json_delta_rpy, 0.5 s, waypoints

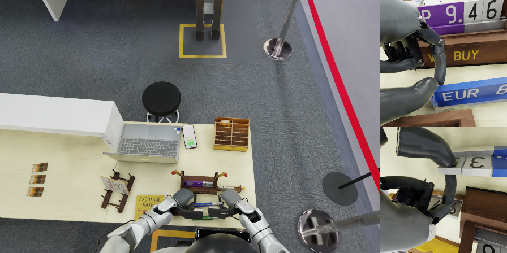R 342 -101 33, -4 34 -94, 100 10 -1, 6, tips 64 101 103, 63 113 139, 46 91 76, 21 106 83, 1 113 79. L 331 34 45, -9 -43 -90, -94 33 -7, 0, tips 58 -117 75, 55 -127 120, 32 -104 59, 13 -114 66, -8 -116 61. Camera 71 36 1385, 47 3 -88, 6 -100 0

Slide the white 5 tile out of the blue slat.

{"right": {"position": {"x": 3.1, "y": -26.9, "z": 0.2}, "grip": 0.00, "index": {"index_x": 0.1, "index_y": 0.3, "index_z": 0.2}}, "left": {"position": {"x": 0.0, "y": -0.6, "z": 0.1}, "thumb": {"thumb_x": 0.0, "thumb_y": 0.0, "thumb_z": 0.1}, "index": {"index_x": -0.1, "index_y": 0.7, "index_z": -0.4}}}
